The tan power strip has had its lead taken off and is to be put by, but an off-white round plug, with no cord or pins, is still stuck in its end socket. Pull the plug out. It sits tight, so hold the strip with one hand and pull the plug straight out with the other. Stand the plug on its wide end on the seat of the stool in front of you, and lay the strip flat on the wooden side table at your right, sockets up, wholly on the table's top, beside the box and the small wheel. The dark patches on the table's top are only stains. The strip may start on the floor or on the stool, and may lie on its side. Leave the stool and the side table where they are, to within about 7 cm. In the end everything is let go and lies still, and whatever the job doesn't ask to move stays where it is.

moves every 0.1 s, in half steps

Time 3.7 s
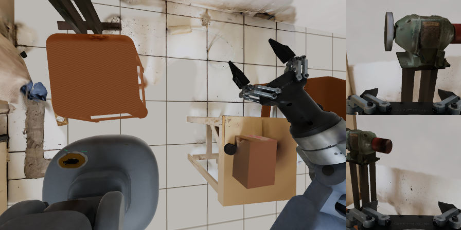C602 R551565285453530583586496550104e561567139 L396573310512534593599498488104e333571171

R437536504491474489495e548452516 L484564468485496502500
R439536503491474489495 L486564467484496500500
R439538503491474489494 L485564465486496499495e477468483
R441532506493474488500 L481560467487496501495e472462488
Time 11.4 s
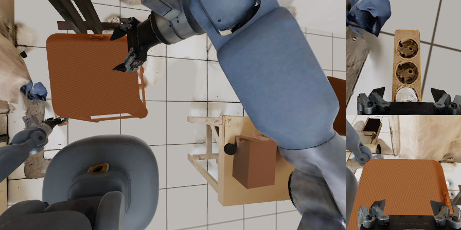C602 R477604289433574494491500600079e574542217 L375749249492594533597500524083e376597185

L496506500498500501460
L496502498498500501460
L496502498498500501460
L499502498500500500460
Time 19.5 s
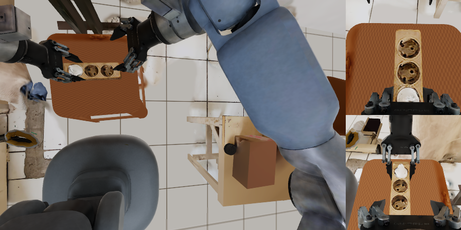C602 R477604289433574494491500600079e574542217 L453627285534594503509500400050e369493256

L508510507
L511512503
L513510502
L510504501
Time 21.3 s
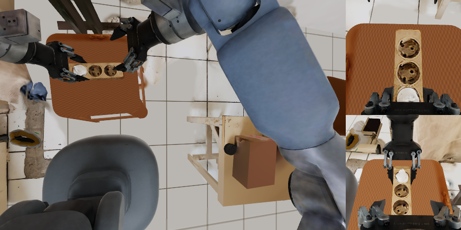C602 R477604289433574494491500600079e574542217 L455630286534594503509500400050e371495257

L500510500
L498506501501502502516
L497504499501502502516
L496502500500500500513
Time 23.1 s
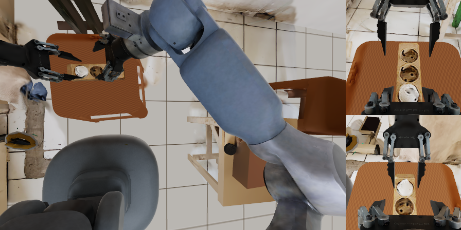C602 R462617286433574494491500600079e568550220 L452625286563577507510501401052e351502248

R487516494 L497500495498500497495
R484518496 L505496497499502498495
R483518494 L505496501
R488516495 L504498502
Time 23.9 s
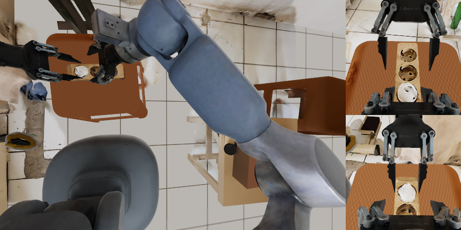C602 R457622284433574494491500600079e566553221 L452625285564576506510500400047e350503248

R496510498
R499506498
R500504500
R500504500
hold
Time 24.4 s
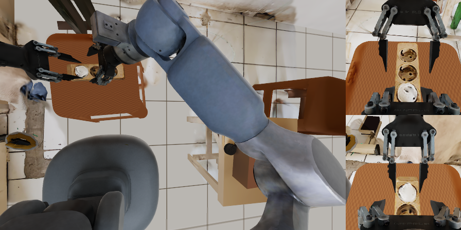C602 R456623284433574494491500600079e565553221 L452625285564576506510500400047e350503248

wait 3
R488516500
R480526498
R478528494
R490514499
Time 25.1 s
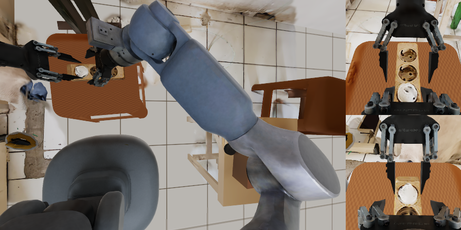C602 R453627284433574494491501600079e563555222 L452625285564576506510500400047e350503248

R491510501
R491512501
R489512497
R490512499
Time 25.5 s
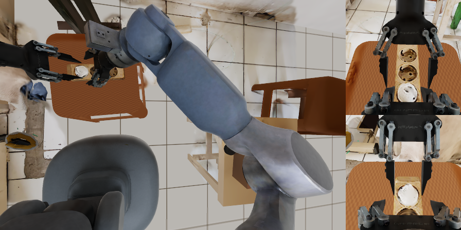C602 R451630284433574494491501600079e562557223 L452625285564576506510500400047e350503248

R490510499
R490510499
R493510500
R495506499500500500460 L500500500500500500460
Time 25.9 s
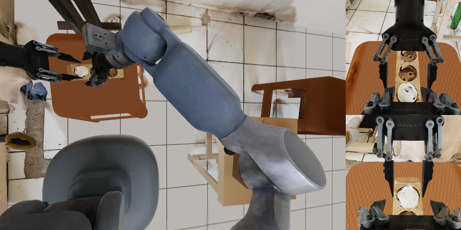C602 R450631284433574494491501600079e560558223 L452625285564576506509500400047e350503248

R499502498500500500460 L500500500500500500460
R500498500500500500460 L500500500500500500466
R500498500500500500460 L500500500500500500480
R500498500501500502460 L500500500500500500480
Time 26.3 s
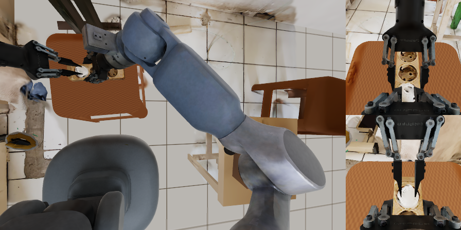C602 R450632284433574494491501600050e560558223 L452625285564576506509500400021e350503248

R500498500501500502460 L500500500500500500480
R500498500500500500460
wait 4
L500492500
L500486500
L500478500
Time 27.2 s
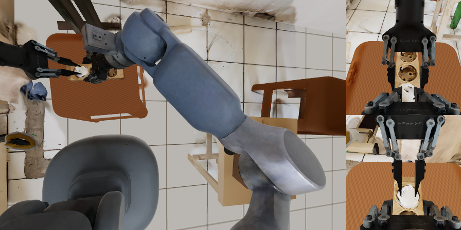C602 R449631284433574494491500600050e560558223 L452624285564577506509500400021e350502247

L503474501
R503506501 L504464500
R504508500 L507452500
L503468501
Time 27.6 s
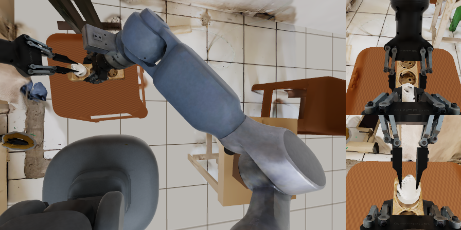C602 R450632284434574494491501600050e560558223 L452617285564576506509500400021e348498246

L500490500
hold
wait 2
R528494505500508500490 L497492499
R557488507500514500490 L498484501
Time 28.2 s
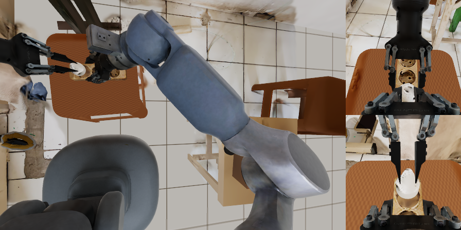C602 R453631284433574496495501600050e563557220 L452616285564576506509500400021e348497245

R572484505500518500490 L501478502
R564480500501518502490 L500478500
R562478492500516500490 L514504504
R562476487500516500490 L525532507
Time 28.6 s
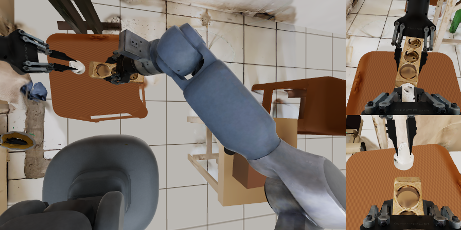C602 R468627285433574506509501600050e573552210 L454615286564577506509500400021e348497246

R558470485503516501490 L531546505
R558470480500514500490 L528546509
R553466476500514500490e535468441 L526542508
R557466479500514500490e534464439 L518538508e514538513
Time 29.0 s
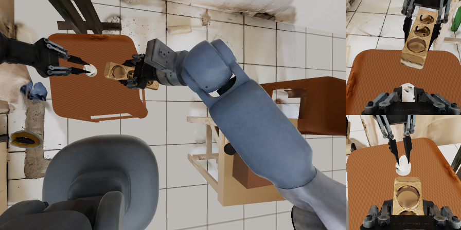C602 R481621282435574514521501598050e581544198 L459624287564577506509500400021e354503250

R555466475500514500490 L509528504e504530507
R557468479502516499490 L502520503
R555468475500514500490 L501510502
R554468474501514502490 L502502503
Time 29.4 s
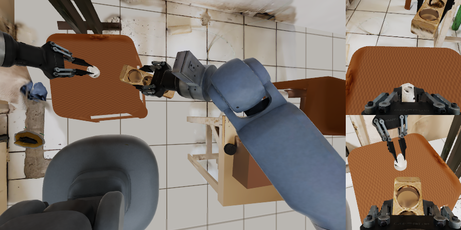C602 R494614278437574522533501594050e587532187 L460628287564577506510500400021e355507251

R554468478501514502490 L502500503500500500530
R555470475500514500490 L502500503500500500530
R557468479502514499490 L501500502500500500525
R558468476500514500490 L500500500500500500508
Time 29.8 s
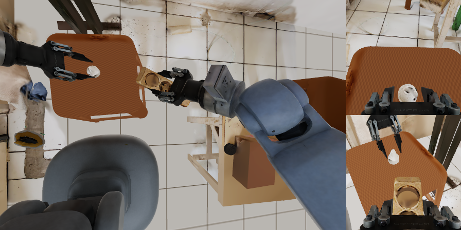C602 R507608274439574529544500590050e590516177 L460628287564577506509500400050e355507251

R556468477500514500490
R556470477499514498490
R555472475499514498490
R558472476500514500490
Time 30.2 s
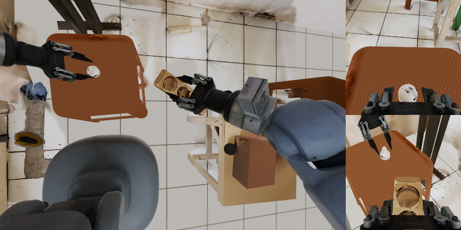C602 R519601270443574536554500584050e589499169 L460628287564577506509500400050e355507251

R558472476500514500490 L493486500
R559472478500516500490e475414477 L486472499
R559470478500516500490e472418479 L479464500
R561474474499514498490 L478464499
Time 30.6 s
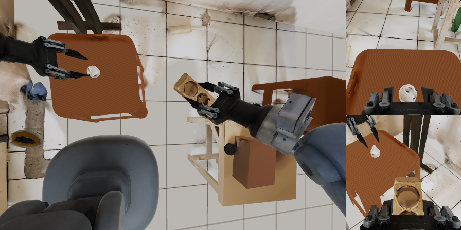C602 R532595266448574543564500577050e584482164 L457622287564576506509500400050e351503249

R559476475500514500490 L475460496
R559476475500516500490 L475452496
R562478476500516500490 L475448496e463476468
R562478476500516500490 L475446496e462478466
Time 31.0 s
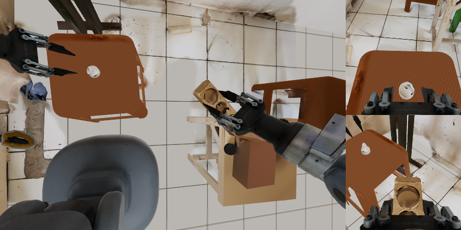C602 R545590260453574548572501569050e578472158 L452613286564577506510499400050e346498244

R567482476500516500490 L478442499
R567482473502516499490 L481440499
R569486472502518499490 L488464500
R567488473500518500490 L497488499
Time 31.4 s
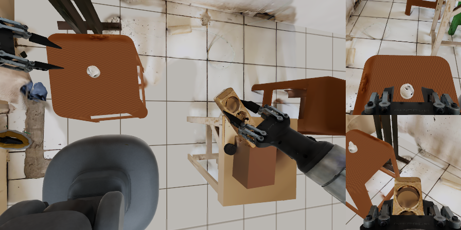C602 R558587255460574554580501560050e573465154 L449604286564576506510500400050e341494239

R566490471500518500490
R569490472500516500490e480476493
R568494470500516500490e484480496
R571500466499518498490
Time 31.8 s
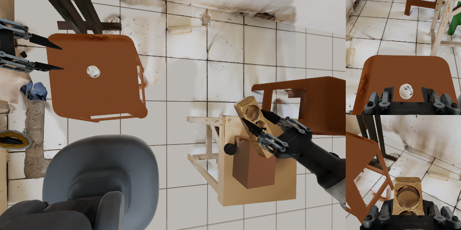C602 R571585249466574558587501549050e570461152 L449604286564576506509500400050e341494239

R567502464499518498490
R567498468502516499490
R569500467502516499490
R571500466499516498490
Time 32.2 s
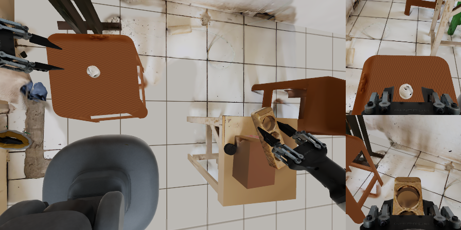C602 R585586242474574562592501538050e568460150 L449604286564577506509500400050e341494239

R568500466500516500490
R569500467502518499490
R570502465501518497490
R568500466500516500490
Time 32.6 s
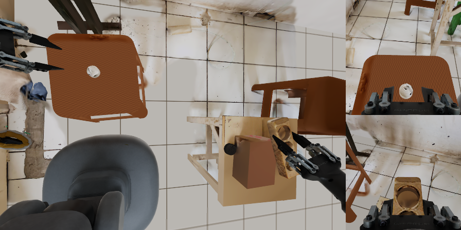C602 R596586236481574564596501528050e568460149 L449604286564577506509500400050e341494239

R569500467500516500490
R569500467501516497490
R566502467502516499490
R566504467500516500490
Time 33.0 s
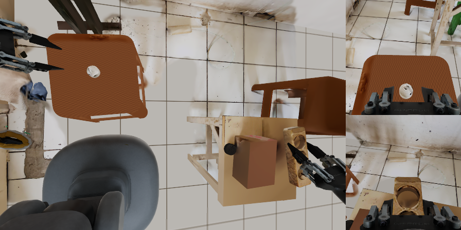C602 R612587228490574566599501515050e569462148 L449604286564577506509500400050e341494239

R565514469500516500490
R565522469500514500490
R557536472500512500490
R557540474501510497490
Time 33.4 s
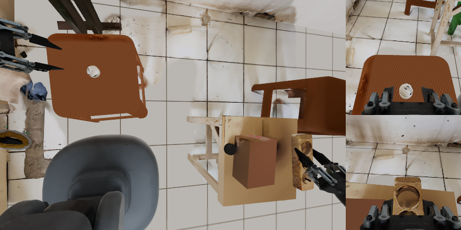C602 R623591223495574567600501506050e572466149 L449604286564577506509500400050e341494239

R544546480501506497490
R536542486
R527536491500504500490
R516518495
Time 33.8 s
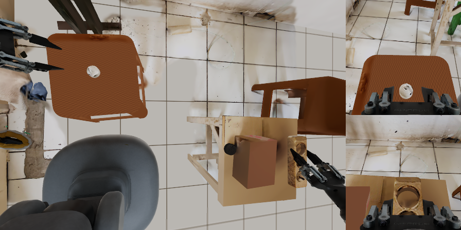C602 R630600220498575567600501502050e577474151 L449604286564577506509500400050e341494239

R511514496
R514516496
R513518495e511514515
R511514496
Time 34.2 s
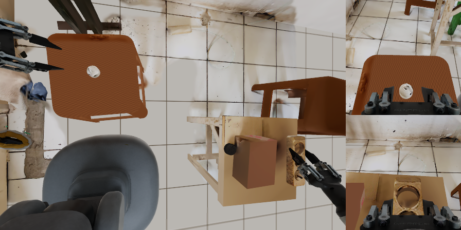C602 R632603220499574567600500501050e579476153 L449604286564577506509500400050e341494239

R509514492
R509514495500502500490
R510512497
R508512498
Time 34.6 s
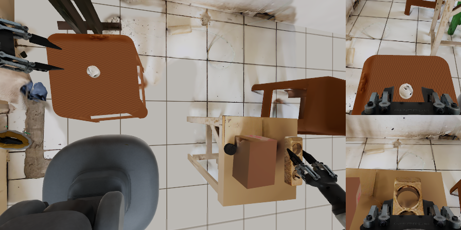C602 R633606218499575567600501500050e580478154 L449604286564577506509500400050e341494239

R506506499
hold
hold
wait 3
R500514500
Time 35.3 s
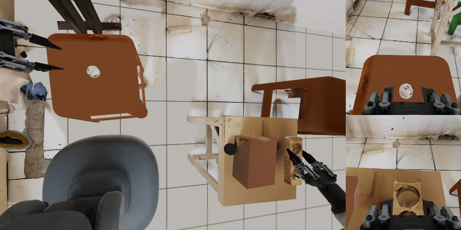C602 R634607218499574567600500500050e581480154 L449604286564577506509500400050e341494239

R500526500
R500526500
R502518499
R503516498
